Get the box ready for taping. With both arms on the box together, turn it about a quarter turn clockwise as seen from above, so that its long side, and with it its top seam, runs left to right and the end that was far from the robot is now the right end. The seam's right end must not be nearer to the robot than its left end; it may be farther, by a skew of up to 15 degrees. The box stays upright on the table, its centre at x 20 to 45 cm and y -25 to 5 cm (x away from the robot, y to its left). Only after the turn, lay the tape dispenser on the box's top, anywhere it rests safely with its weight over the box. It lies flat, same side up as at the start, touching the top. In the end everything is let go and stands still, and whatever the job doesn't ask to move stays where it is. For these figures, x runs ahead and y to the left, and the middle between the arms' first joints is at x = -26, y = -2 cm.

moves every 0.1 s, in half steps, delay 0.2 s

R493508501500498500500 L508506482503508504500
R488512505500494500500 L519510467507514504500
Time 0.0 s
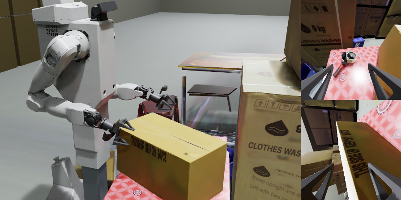C520 R479683623589534469468594512089e343661703 L540683730589535469467500406089e388674777

R480522507500492500500e438490435 L531514449509522505500
R475526509502490501500e423484416 L539510442509526505500
R476524507499490502500e427484413 L535508453509520505500
R474528510498490503500e441482433 L537508454510520503500
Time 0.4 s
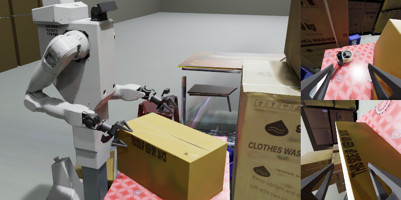C520 R477685622589533470469594512089e338660700 L542687722582541460456500410089e395676780

R474530513499490502500 L536512444510524506500
R481524514502492501500 L530514450509520505500
R482526515502490501500 L541504456510518503500
R484526516502490501500e472486468 L540510449511522504500
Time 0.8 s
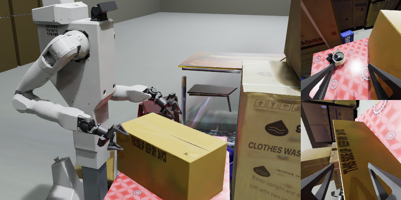C520 R472690623590534474467594509089e328657688 L546691711572548449442502419089e410679784

R485524515501492503500e474488469 L532512451509522505500
R484526516501490503500 L542506457508520502500
R487526523500490500500 L543508451510522503500
R490524522502490501500 L534514452509520505500
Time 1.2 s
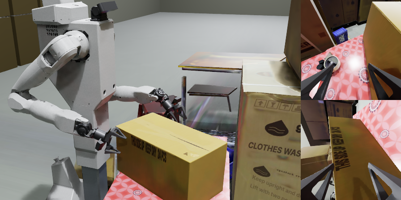C520 R468695624591535479466594507089e323654684 L551694700561553442430503429089e425681786

R489528524502490501500 L541504454510520503500
R488528525500490500500 L544506449511522504500
R490524522502492501500 L537510454509520505500
R488528525501492503500 L547500457508518502500
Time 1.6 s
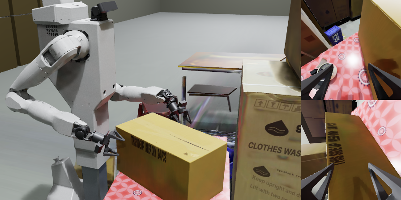C520 R466700627592534483466594506089e321653682 L555698690548560436419502441089e440681786

R492524523500490500500e497496505 L541504456508520502500
R494522524502490501500e499498506 L536512456509520505500
R496514516 L533496477504510500500
R499506511 L530494483505506498500
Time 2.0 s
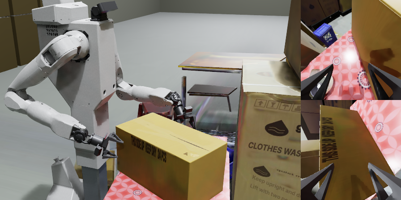C520 R464705631593535489465594504089e320652681 L559703679534566433411500455089e456678784

R499504511 L524500481504508500500
R499504511500496500500 L517508478503510502500e544484495
R499504511 L521500482503508499500
R500504512e502500508 L524492490504506497500
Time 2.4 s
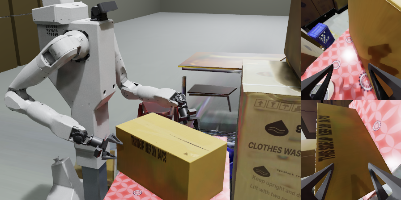C520 R463707631593536489465593504089e320652682 L562704675528569433408499461089e465676782

R500502512e504500509 L521494491503504499500
R501502510 L518496489503504499500
R501502510 L514500487503504499500
R500502509501496498500 L512500486503506499500
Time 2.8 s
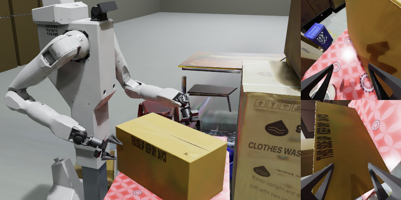C520 R463708632593536490464593503089e320652683 L565704672524570433406499465089e471674781

R501500507 L514496492
R501500507 L512492495
R502498508 L509492500
R502498508 L506496501
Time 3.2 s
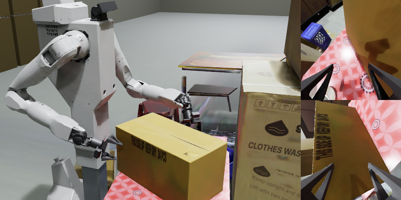C520 R462709633593535490465594503089e320652683 L565705670521571433405498468089e474673780

R502498508 L506496501
R502500505 L506496501
L507496499
L504496500
L503498499
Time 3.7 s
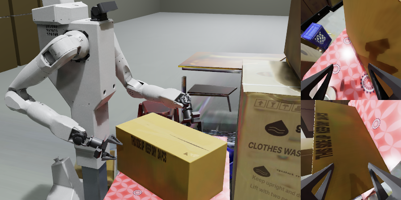C520 R462709633593535491465594503089e320651683 L566705670521571433405499468089e474673780

hold
hold
R516500516 L486500488
R532500529 L472500475
R537498532 L466500470
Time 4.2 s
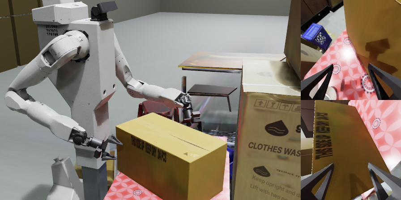C520 R462709633593535491465594503089e320651683 L566705670522571433405499468089e474673780

R536494525 L458502460
R522498522500500500500 L472506464501504503500
R515498527500496500500 L488506468501508503500
R509498542500490500500e492498482 L499504456503516504500
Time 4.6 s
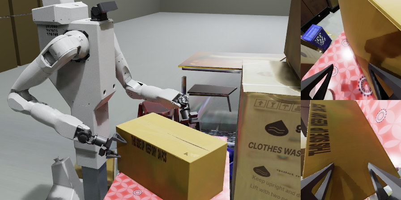C520 R468709639593536491464593503089e323653685 L562704665523571433405500468089e474674777

R506498558500484500500e487494479 L504500440503524504500
R508500571503478499500 L502496428502528501500
R510500572503478499500 L497494423502528501500
R515498568503482499500 L494488416501528503500
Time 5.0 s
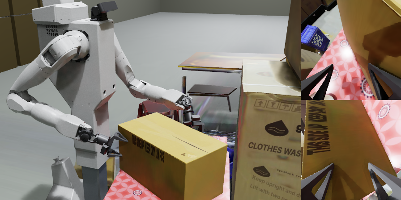C520 R469709644593536494464593501089e322653683 L565706660516574434403501477089e481671773

R519498565503482499500 L489488414500530504500
R527496563503482499500 L483488412500530504500
R532496557501482498500 L479486410500530504500
R536494550501482498500e518524471 L475482410498530503500
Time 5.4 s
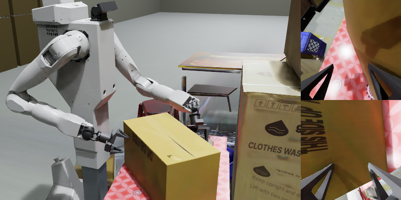C520 R471710655593537504463593498089e322654681 L569707649506576436400502493089e492664764

R539492545501484498500e520526468 L468484409499530506500
R542490540499484497500 L462484408499532506500
R543492533499486497500 L461484414499530506500
R536490522500492496500 L462482433497522505500
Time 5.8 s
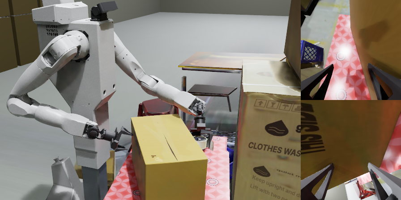C520 R476710665591538514463593494089e325657677 L569707637496578438401502510088e500658753

R532488516500494496500 L459484443499520506500
R531488510500496496500 L458488449499520506500
R533488507500496496500e523520479 L464492454499518506500
R533488507e522520478 L463488456499516506500
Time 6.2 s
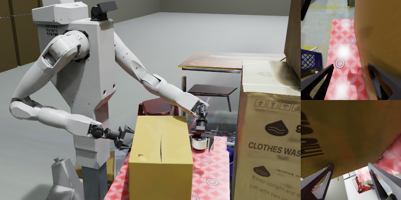C520 R481711670590538521463593492089e328660675 L567706628489579440402502521088e503653743

R526486503500498496500 L461490462498514508500
R523486497499498497500 L464490466499512506500
R523486499 L466490470499512506500
R526488499498500495500 L465492472499512506500
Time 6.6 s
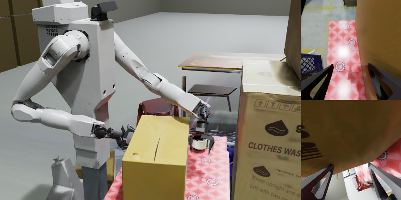C520 R484711673589538525463593491089e331663672 L566706623485580442404502527088e505650737

R528488499498500495500 L463492468499514506500
R526486499 L463492468497514505500
R521486496 L464492475499510506500
R516486493e509508491 L467492481498508508500
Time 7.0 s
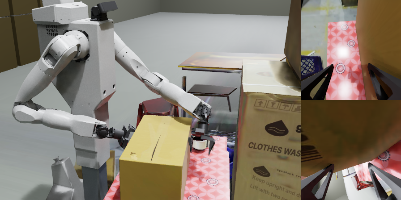C520 R486711674589538526463592490089e332664671 L566705621483580443405502531088e505648734

R514486492e508506490 L471494486498506508500
R515486490 L473494487499506506500
R514486492 L473494487499506506500
R514486492 L473494487499506506500
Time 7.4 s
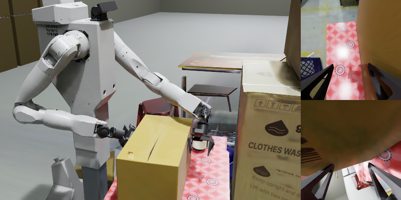C520 R486711675588538527463592489089e333665671 L565705619482580443405502533088e505648733

R513486489 L473494487499506506500
R512486491 L473494487499506506500
R490474494 L500488491499504506500
R466462499 L531482494499504506500
R470464500 L529482493497504505500
R467468489 L537462523498494499500
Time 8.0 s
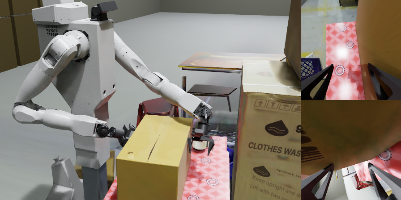C520 R485709675589537526464593490089e332664670 L565705619479580443406500534088e506647732

R465464473e463472468 L533448555498488499500
R470458472e466474463 L531454577499486502500
R478472483 L527474586502486501500
R484486489 L515480579502486501500
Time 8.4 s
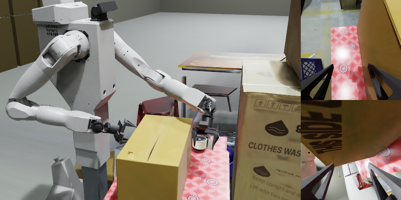C520 R479700673590535525466594490089e325659668 L571694622481578441405501532088e509644735

R490490492 L508474568499488502500
R497494498e496496479 L506468563499488502500
Re499500474 L512466564500488500500
R500500496 L513466567500488500500
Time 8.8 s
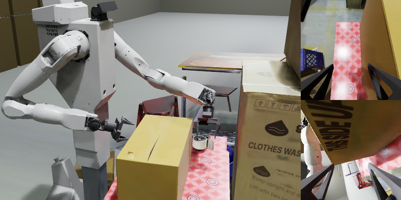C520 R476697671590535525466593490089e321656665 L575689637486579440402500522088e510647751

R502500497 L516468571499488502500
R504500497 L514470570501488503500
Re501502478 L509472569502488501500
Re500500470 L505472569500486500500
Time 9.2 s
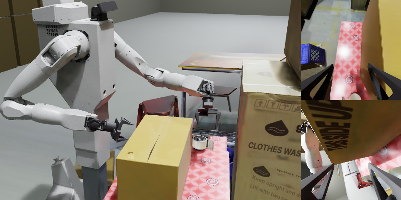C520 R476697670590536525466593490089e321655661 L579680649492578438401501514088e510648762

L504476571499486502500
L499490575501486503500
L493498578502484501500
Re500498475 L488502578500484500500
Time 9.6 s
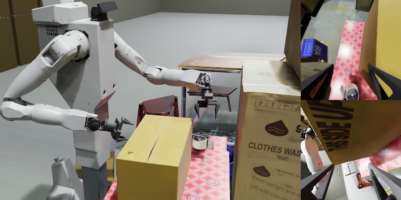C520 R476697670590536525466593490089e321656659 L580673662497578437400501505088e508649774

Re500498468 L482510577501484503500
L478518577501484503500
L476520576501482503500
L474530575501482503500
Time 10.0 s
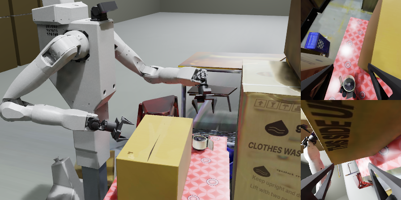C520 R476697671590536526466593490089e321655656 L580671677505578437400501493088e502652787

Re501498473 L475540573501484503500
Re501498469 L474544570501484503500
L476550567500484504500
L477554562500484504500
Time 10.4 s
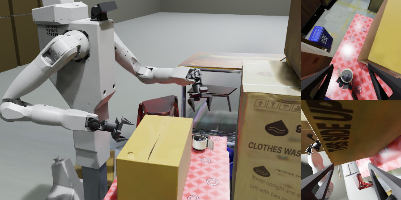C520 R477697671590536525466593490089e321655655 L577675691513577438402501481088e493656798

L475558562501484503500
Re502498471 L474562559501484503500
Re503498465 L473564556500486504500
L477564554500486504500
